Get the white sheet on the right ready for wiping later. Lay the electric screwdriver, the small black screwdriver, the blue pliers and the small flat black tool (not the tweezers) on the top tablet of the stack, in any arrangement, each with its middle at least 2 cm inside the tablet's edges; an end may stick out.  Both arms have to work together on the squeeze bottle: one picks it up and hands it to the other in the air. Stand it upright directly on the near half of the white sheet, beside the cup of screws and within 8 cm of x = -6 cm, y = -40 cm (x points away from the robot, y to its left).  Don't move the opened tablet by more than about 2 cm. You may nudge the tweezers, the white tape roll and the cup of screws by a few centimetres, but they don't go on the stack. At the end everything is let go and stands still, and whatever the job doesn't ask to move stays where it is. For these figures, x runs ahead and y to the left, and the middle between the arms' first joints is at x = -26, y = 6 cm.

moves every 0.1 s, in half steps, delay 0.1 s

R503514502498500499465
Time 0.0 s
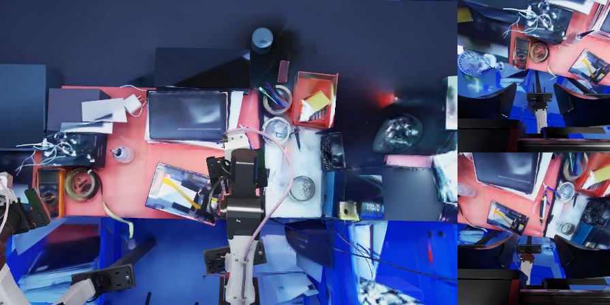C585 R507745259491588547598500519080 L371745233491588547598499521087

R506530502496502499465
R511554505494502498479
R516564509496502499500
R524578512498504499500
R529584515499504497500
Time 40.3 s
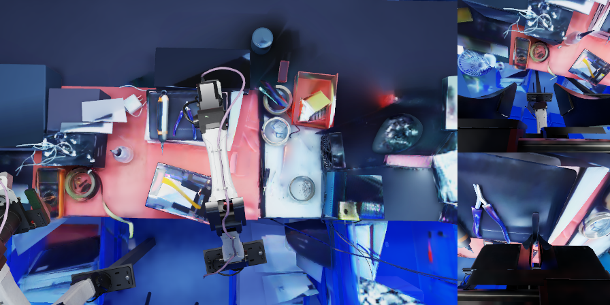C585 R490797298497597522599500513009 L371745233491588547598499521087

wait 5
R500500500
R500502500
hold
R500502500500498500516
R499500502502500501516
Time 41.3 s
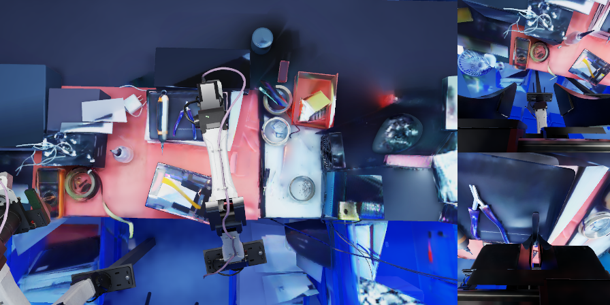C585 R490797298498597522599499513017 L371745233491588547598499521087

R499500502502500501513
hold
hold
hold
R499482497
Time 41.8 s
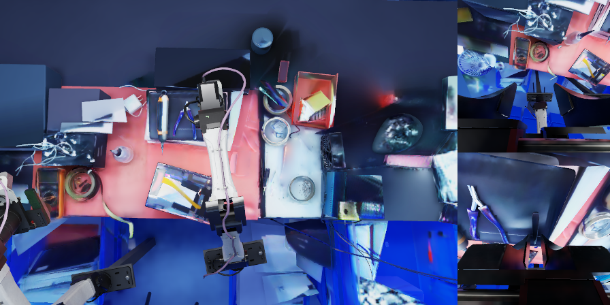C585 R490797298498597523599499513024 L371745233491588547598499521087

R500464493
R499436487
R500408483
R518390459498502503500
R538390431492504504500
R572420392486510510500
R596440372486514517500
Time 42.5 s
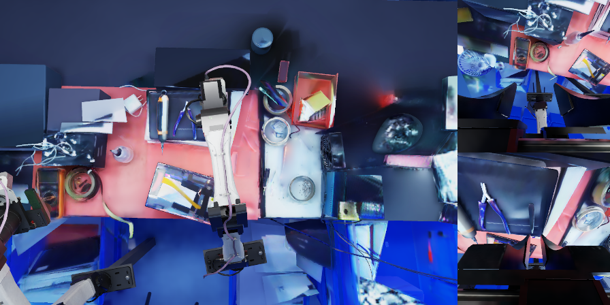C585 R496786295498597523600500508024 L371745233491588547598499521087

R605466359484514520500
R602486366487512523500
R593508380486508524511
R590518387487506525511
R586524404493506524507
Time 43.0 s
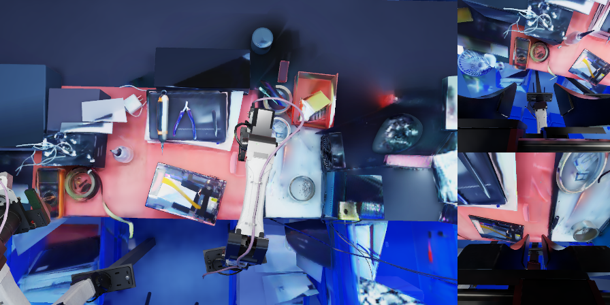C585 R522787269490599510599511489034 L371745233491588547598499521087

R580528412497504522500
R558536441502500518500
R543544466506496516500
R521546495509492511500
R506550512509490508500
